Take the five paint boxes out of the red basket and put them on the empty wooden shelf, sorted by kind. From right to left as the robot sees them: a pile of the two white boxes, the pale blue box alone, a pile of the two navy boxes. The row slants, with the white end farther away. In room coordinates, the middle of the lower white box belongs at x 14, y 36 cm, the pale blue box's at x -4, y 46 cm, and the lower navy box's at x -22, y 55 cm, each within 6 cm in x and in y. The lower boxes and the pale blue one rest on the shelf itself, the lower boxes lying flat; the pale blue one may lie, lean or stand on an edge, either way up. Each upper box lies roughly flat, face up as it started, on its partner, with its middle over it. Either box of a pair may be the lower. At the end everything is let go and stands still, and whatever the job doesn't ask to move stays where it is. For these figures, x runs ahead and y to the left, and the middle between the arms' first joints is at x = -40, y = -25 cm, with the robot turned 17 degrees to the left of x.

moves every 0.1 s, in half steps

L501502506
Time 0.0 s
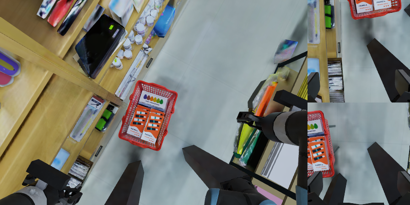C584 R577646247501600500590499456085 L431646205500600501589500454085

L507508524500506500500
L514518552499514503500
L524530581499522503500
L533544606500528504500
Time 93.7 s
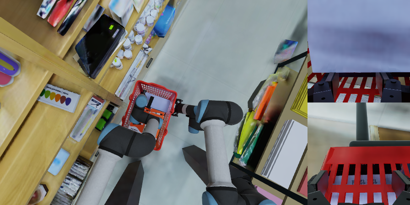C584 R532867282439577519469499405073 L475859301497596527462524411045

L512472497535508480507
L515474498534504478500
L515478494518498478500
L516478491503494477500
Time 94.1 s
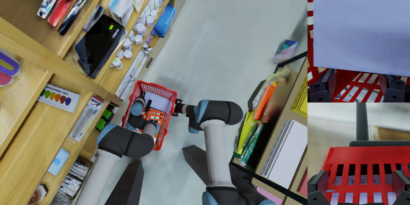C584 R532867282439577519469499405073 L476854301509590543466543417050

L516476491493492476500
L518472494492494474500
L521468497492498474500
R497498499 L524466498492500474500
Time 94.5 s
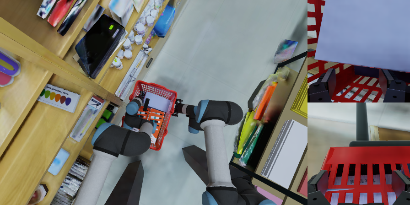C584 R532867282439577519469499405073 L477849301519590540476544413050

R497498499 L527466498493502476506
R497498502 L526468501493502476506
R497498502 L527470503493504476514
R497498499 L523474503493504476509
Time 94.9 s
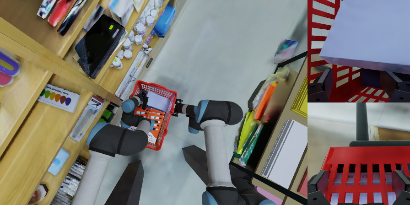C584 R532867282439577519469499405073 L481843301532587536481544412060

R497498499 L524474505495506480514
R498498501 L523476503496508481506
R497498502 L525478504499514487510
L528482505503518489505
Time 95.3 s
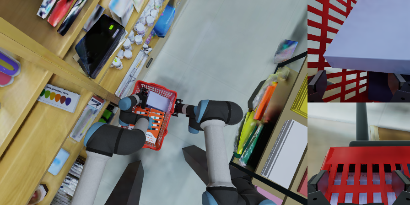C584 R532867282439577519469499405073 L485839302543584533480544413072

L530484504506522494508
L529484502509522495500
L529488497509526499505
L530488499510530501500
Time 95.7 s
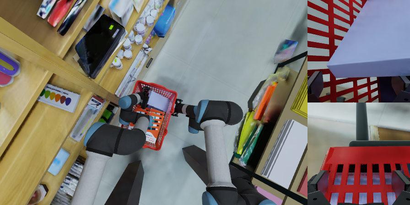C584 R532867282439577519469499405073 L490836302550581530469549419078

L531492494509538504500
L531492494508540507500
L532492491508544507500
L532492491509542508500
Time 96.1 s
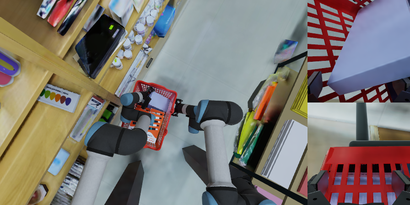C584 R532867282439577519469499405073 L495835301553582522448552432079

L528492489508544507500
L527492487508544507500
L517496490505528504500
L516496491506528503500
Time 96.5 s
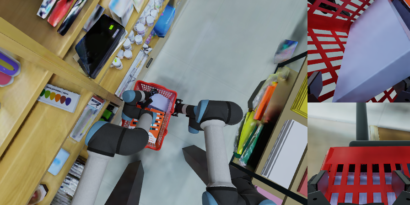C584 R532867282439577519469499405073 L499834299554583513432552448079

L516496491506528503500
L515494489506528503500
L513494490506526503500
L511494487506528503500
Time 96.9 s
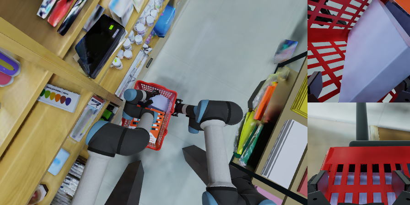C584 R532867282439577519469499405073 L502833297554584507424552463079

L511494487506530503500
L508494486505528501500
L506496487505526501500
L505496485505526501500
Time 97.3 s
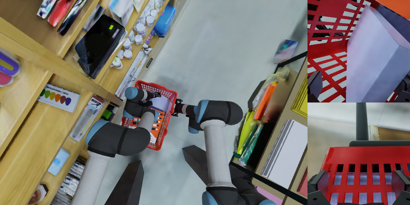C584 R532867282439577519469499405073 L503833295553585501418552479079

L505496488503518501500
L503496489503518501493
L501498490503520501493
L501498490503522501493
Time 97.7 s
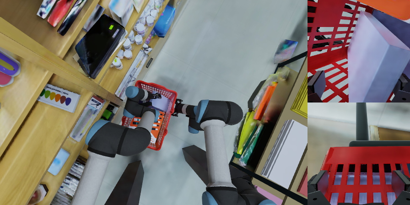C584 R532867282439577519469499405073 L503832293553585497415552490072

L501498490503520501500
L502496492502514499500
L501496495502514499494
L500498493502514499494
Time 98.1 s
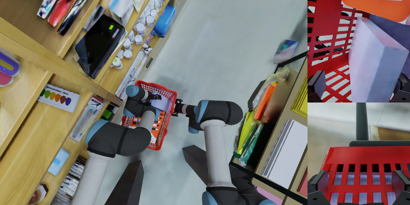C584 R532867282439577519469499405073 L504832292552585493415552499069

L499498494503516501494
L499496494503514501500
L499496494503514501500
L500498493502514499500
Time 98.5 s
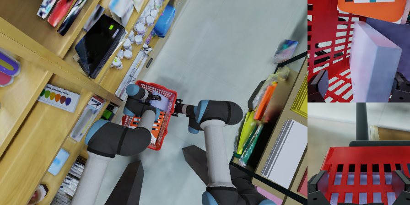C584 R532867282439577519469499405073 L504831291551585490415552508066

L500498493502516499494
L499498494502516499494
L499498494502518499494
L500498496503518498500
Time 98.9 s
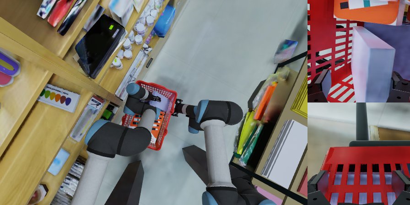C584 R532867282439577519469499405073 L503831289550585485417552517060

L500498496503518498500
L499496498502512499500
L500498500500506500460
L499498503500502500460
